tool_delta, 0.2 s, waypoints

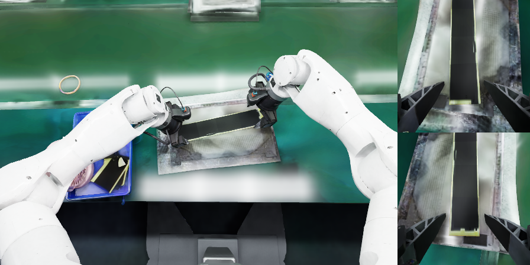R 144 796 364, -33 94 -8, -23 0 97, 80. L -104 797 311, 33 94 7, 20 0 -98, 80. Camera 832, -6 93 36, 100 6 0

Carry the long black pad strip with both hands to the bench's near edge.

R499498506500500500500 L499500505500500500500
